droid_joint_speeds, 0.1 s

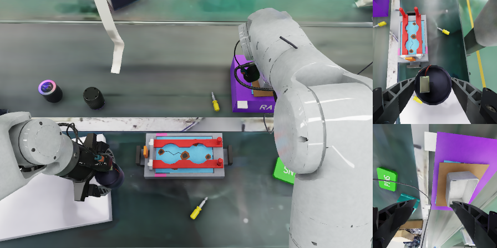R joints -137 95 90 -79 74 11 55, 501 -274 166, 5 -42 -91, 100 7 2, 78. L joints 93 65 -80 -136 -76 -6 -40, 245 187 163, -1 -33 -94, -100 5 0, 62. Camera 96 -2 859, 38 0 -92, 1 -100 1

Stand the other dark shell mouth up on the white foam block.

[-0.65, 0.21, -0.11, 1.12, -0.25, -0.15, 0.44, 0.00, -0.41, -0.12, 1.21, 0.10, 0.92, -0.69, -0.19, 0.37]
